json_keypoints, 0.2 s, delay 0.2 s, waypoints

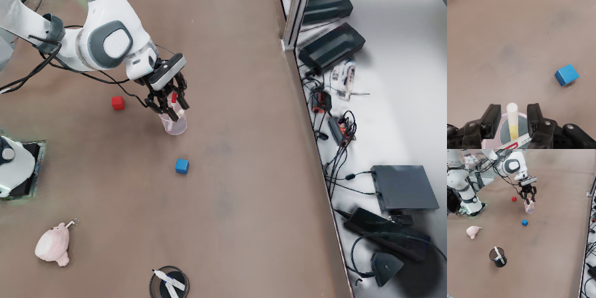R 548 112 122, 35 -28 -89, -63 -78 0, 33. Camera 648 -402 863, 3 45 -89, 100 -7 0
{"arm": {"points": [505.3, 145.9, 229.3, 564.6, 132.9, 122.4, 531.1, 91.4, 122.1]}}

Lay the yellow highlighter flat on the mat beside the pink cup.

{"arm": {"points": [506.7, 148.7, 229.6, 555.3, 122.2, 122.6, 542.8, 106.6, 122.7]}}
